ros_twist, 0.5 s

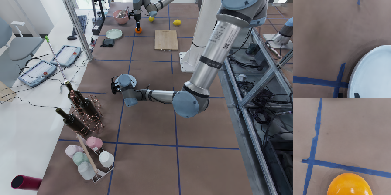R 562 -482 42, 0 0 -100, 17 -99 0, 88. L 589 386 36, 11 -41 -90, 23 -87 43, 20. Camera 383 1102 1001, 4 -56 -83, -100 -5 -1

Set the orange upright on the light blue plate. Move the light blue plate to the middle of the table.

right_twist: {linear: {x: 0.000, y: 0.000, z: -0.017}, angular: {x: 0.00, y: 0.00, z: 0.00}}
right_gripper: {position: 0.088}
left_twist: {linear: {x: 0.001, y: -0.004, z: -0.013}, angular: {x: 0.00, y: 0.00, z: 0.00}}
left_gripper: {position: 0.021}
